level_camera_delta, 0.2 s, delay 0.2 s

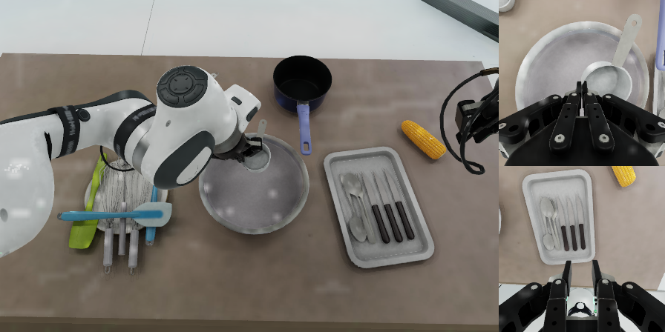R 389 476 296, 0 100 0, 100 0 5, 27. L -19 662 353, 20 96 20, 98 -21 1, 4. Camera 790, 0 89 45, 100 0 0

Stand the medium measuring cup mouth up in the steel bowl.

R500500500500500500499 L550528450476497514496
